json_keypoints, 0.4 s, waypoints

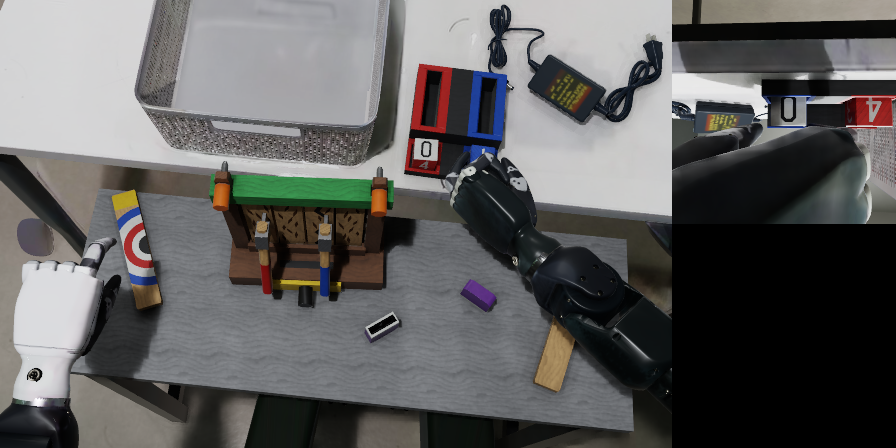R 570 -104 42, 87 -7 -49, 8 100 -1, 38, tips -29 82 168, -31 141 177, -32 98 117, -51 101 113, -69 103 108. L 390 323 77, 74 -12 -66, 67 3 74, 40, tips -12 93 169, -14 149 179, 0 104 118, 20 108 119, 38 109 119. Camera 150 50 875, 36 3 -93, 8 -100 0
{"right": {"points": [465.7, -95.2, 101.0, 567.4, -132.9, 42.0, 572.1, -74.8, 41.6], "thumb": [-29.3, 81.7, 168.1], "index": [-31.3, 140.7, 177.2], "middle": [-32.5, 97.8, 116.8], "ring": [-51.2, 100.5, 112.9], "little": [-68.8, 102.9, 107.6]}, "left": {"points": [301.0, 336.8, 156.2, 409.6, 323.6, 98.6, 369.7, 321.8, 54.5], "thumb": [-12.4, 92.6, 169.5], "index": [-14.0, 149.1, 179.4], "middle": [0.2, 104.3, 117.6], "ring": [19.8, 107.6, 119.2], "little": [37.6, 109.4, 119.4]}}

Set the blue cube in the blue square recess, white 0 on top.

{"right": {"points": [468.3, -91.5, 90.2, 570.4, -130.4, 30.9, 574.2, -65.5, 30.7], "index": [-31.3, 140.4, 177.2]}, "left": {"points": [301.0, 336.7, 156.2, 411.6, 323.6, 100.8, 367.7, 321.6, 52.3], "thumb": [-12.3, 93.4, 169.3], "index": [-14.0, 149.0, 179.4]}}
